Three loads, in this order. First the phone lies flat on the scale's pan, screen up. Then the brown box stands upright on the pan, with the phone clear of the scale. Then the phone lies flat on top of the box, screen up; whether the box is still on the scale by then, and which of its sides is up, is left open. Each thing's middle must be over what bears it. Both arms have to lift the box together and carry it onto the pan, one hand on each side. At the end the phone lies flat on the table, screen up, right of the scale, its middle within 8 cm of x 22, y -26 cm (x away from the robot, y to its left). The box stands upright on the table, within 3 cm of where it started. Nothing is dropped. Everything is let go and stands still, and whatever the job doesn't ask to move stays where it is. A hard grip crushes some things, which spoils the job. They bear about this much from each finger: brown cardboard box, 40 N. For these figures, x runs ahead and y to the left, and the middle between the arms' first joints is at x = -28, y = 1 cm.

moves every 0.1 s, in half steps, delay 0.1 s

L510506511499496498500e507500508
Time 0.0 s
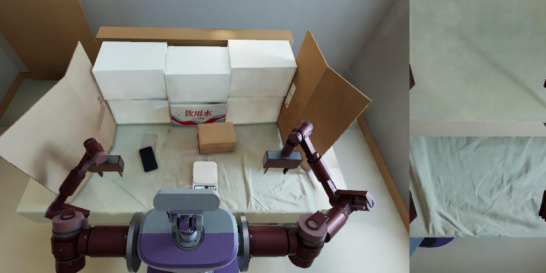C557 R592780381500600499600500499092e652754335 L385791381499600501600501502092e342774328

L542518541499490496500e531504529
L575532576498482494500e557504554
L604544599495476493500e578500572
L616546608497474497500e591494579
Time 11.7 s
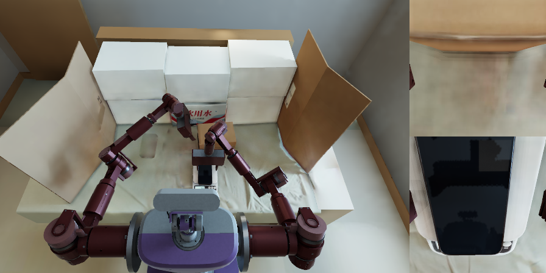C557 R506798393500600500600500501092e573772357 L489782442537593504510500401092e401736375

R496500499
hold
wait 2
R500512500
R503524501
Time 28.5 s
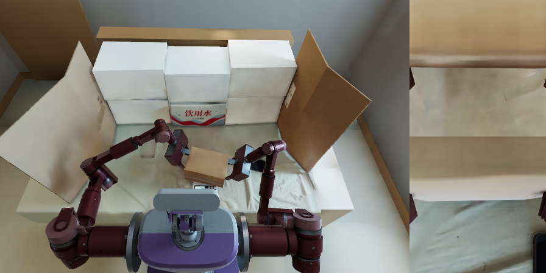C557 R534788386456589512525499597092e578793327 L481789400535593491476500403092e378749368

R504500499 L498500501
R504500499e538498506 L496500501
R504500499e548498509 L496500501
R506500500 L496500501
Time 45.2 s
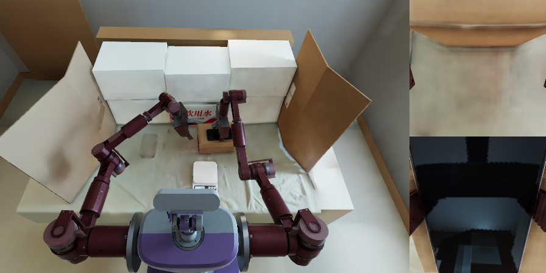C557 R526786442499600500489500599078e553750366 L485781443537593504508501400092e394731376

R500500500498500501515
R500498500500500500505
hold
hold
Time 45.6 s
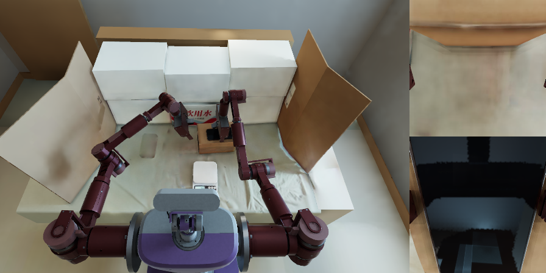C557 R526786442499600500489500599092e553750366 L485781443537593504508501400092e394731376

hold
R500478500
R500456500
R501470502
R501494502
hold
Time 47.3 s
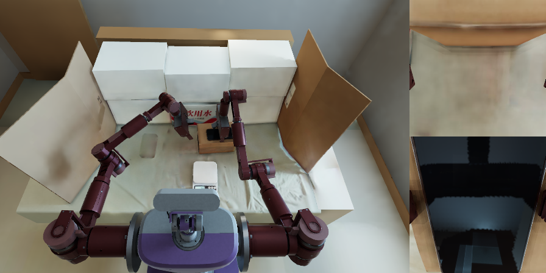C557 R526786442499600500489500599092e553750366 L485781443537593504508501400092e394731376

R499506498500500500478
R500500500500500500478
R500500500500500500493
R500500500500500500493
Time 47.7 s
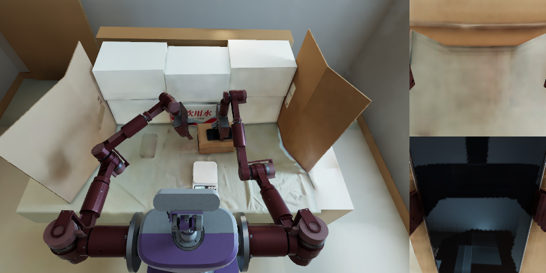C557 R526786442499600501489499599078e553750366 L485781443537593504508501400092e394731376

R500500500500500500493
R500474500
R500448500
R500466500
R500492500
hold
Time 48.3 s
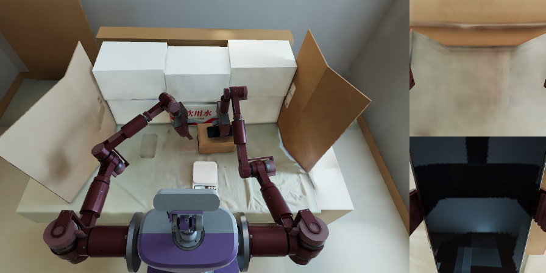C557 R527780442499600501489499599078e553747367 L485781443537593504508501400092e394731376

hold
hold
R504498499e499504498
R517496488502496499490e496518489
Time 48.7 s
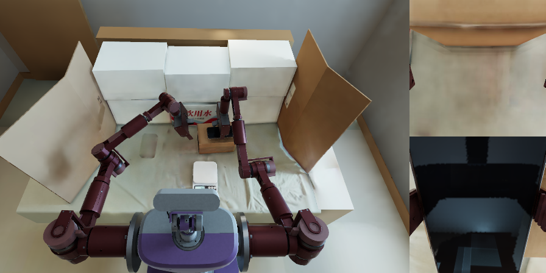C557 R527781442499600500489500599078e553749367 L485781443537593504508501400092e394731376

R534494469504492499490e491538475
R550492455504494499490e488550466
R564498440e486554458
R574504426e486558454
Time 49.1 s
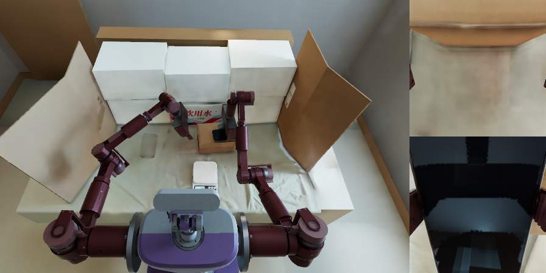C557 R536778435500600503485497599078e551756362 L485781443537593504508501400092e394731376

R577508416498504501490e487554451
R570510416496508501490e489546455
R554512430496508501490e490534465
R534510457496506501490e495520479
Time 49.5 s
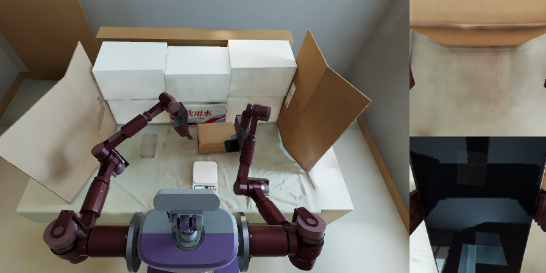C557 R552780418500600501488499599078e549766353 L485781443537593504508501400092e394731376

R511504483e499508492
hold
hold
hold
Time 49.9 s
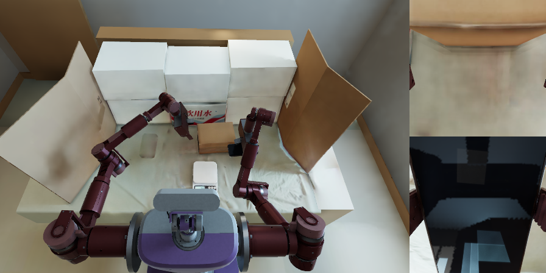C557 R555781414500600499490501599078e548769349 L485781443537593504508501400092e394731376

hold
R508538493e493522475
R529622473503498501490e481562420
R551680444e473584378
R549650439497502499490e477562396
R522566465e488524453
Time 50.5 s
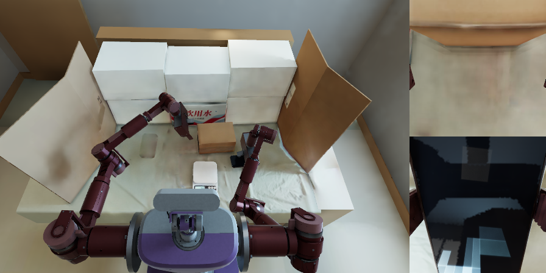C557 R562806407499600501489499599078e545779335 L485781443537593504508501400092e394731376

R502512493
hold
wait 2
R500510500
R500520500
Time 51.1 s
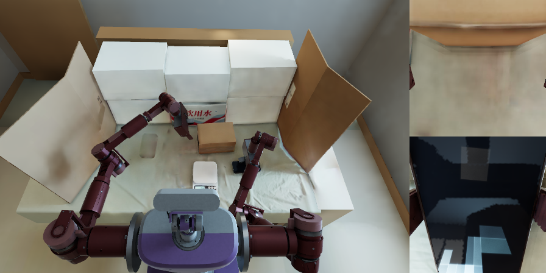C557 R564811404499600500490500599078e544782330 L485781443537593504508501400092e394731376

R500514500e528518496
R499510498e538520500
R504506499500500500515
R502502499500500500515
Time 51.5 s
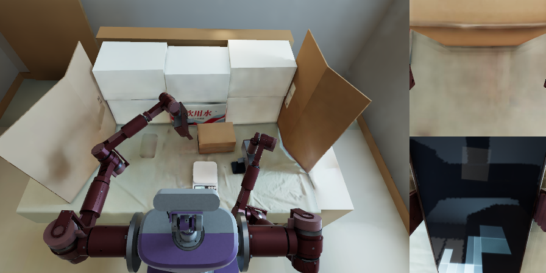C557 R563814404499600501490499599082e547784329 L485781443537593504508501400092e394731376

R500500500500500500505
hold
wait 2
R500486500
R500470500
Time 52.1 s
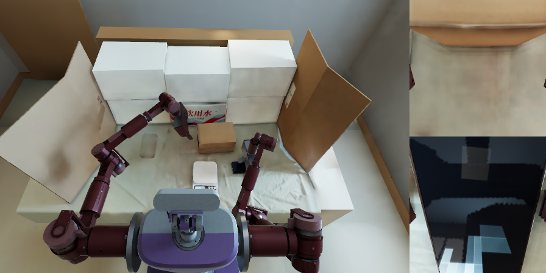C557 R563813404499600500490499599092e548784329 L485781443537593504508501400092e394731376

R507454495
R515444488e526496527
R514446487e528496526
R517450488
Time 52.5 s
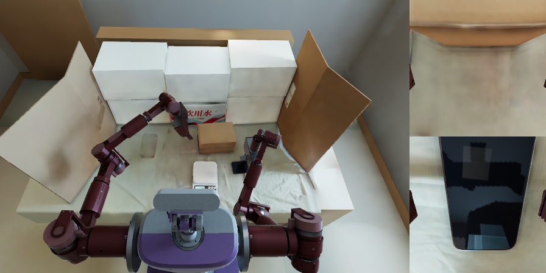C557 R565804402499600500490500599092e550783333 L485781443537593504508501400092e394731376

R508472493
R502494499
hold
hold
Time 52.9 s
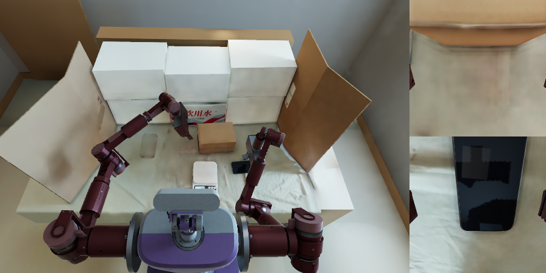C557 R566798402498600501490499599092e552782336 L485781443537593504508501400092e394731376

hold
hold
hold
hold
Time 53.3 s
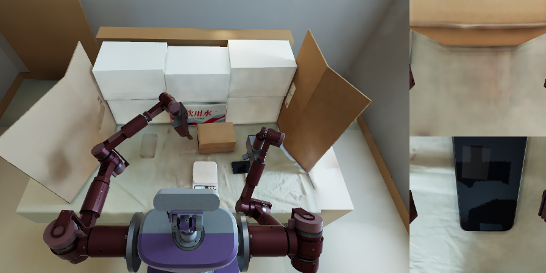C557 R566798401498600501490499599092e552782336 L485781443537593504508501400092e394731376

hold
hold
hold
hold
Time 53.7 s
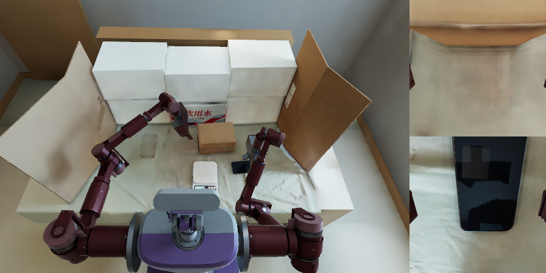C557 R566798401498600501490499599092e552782336 L485781443537593504508501400092e394731376

hold
hold
hold
hold
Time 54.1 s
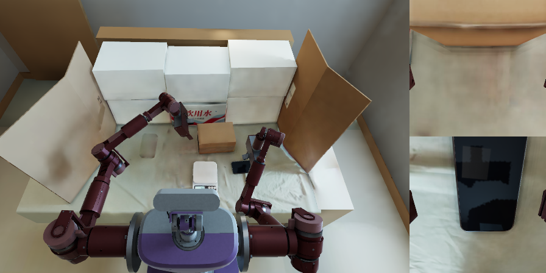C557 R566798401498600501490499599092e552782336 L485781443537593504508501400092e394731376

done
